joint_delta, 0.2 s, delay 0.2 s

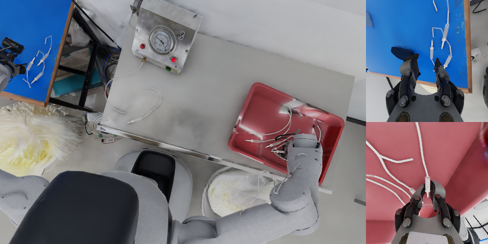R joints 31 -41 -94 -64 106 36 23, 340 -623 27, -9 -17 -98, -98 -17 12, 12. L joints 34 -8 -18 -68 30 -12 -31, 426 698 102, 47 31 -82, -18 -88 -44, 35. Camera 289 -120 1092, 6 1 -100, 25 -97 0

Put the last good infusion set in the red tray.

R531500487483494510500524 L500500500500500500500501
